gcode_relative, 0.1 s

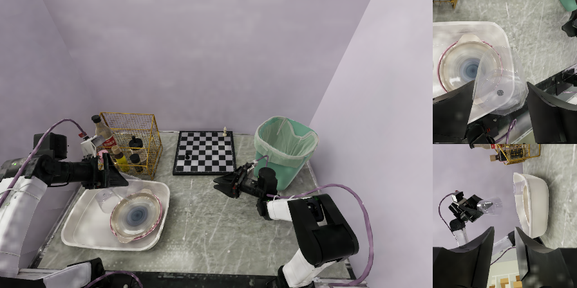R 317 -74 165, 45 89 -12, -13 -7 -99, 30. L 249 262 253, 53 -53 -66, -20 -84 50, 71. Camera -99 -64 803, 70 0 -71, 3 -100 2

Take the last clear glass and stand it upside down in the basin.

T1 G91 G1 X-0.5 Y0.2 Z-0.2 A0.0 B0.0 C0.0 S29.8
T2 G91 G1 X-2.9 Y8.8 Z-1.4 A2.3 B-0.1 C0.0 S31.1
